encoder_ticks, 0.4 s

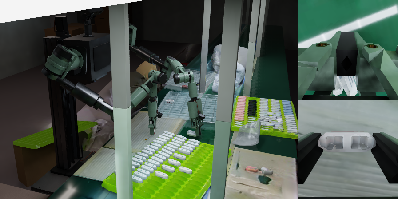R joints 149 -101 -115 -76 30 123 45, 366 -46 26, 0 1 -100, 19 -98 -1, 55. L joints 13 99 -20 -39 -63 73 -38, 619 22 18, 20 -10 -97, -39 -92 2, 0. Camera 938 -1677 846, -32 88 -34, 94 34 0
3743,904,739,1184,2391,3449,2565,55,2193,3178,1819,1599,1330,2884,1614,0

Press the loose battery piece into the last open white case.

3743,904,739,1184,2392,3449,2565,51,2155,3150,1830,1550,1280,2938,1722,51
